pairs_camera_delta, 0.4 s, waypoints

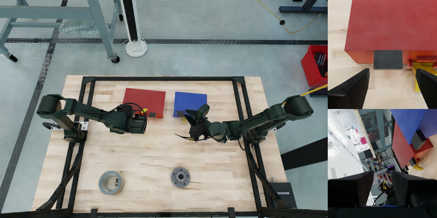R 111 22 909, -73 -51 45, -10 73 67, 28. L -175 37 1011, 6 -25 97, 99 10 -3, 51. Camera 1007, 1 -43 -90

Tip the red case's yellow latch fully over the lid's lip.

R: rotation rx=+0.0 ry=+0.0 rz=+0.0 grip=+1 | L: position x=+50 y=+46 z=+6 rotation rx=+4.0 ry=+0.8 rz=-0.6 grip=-5
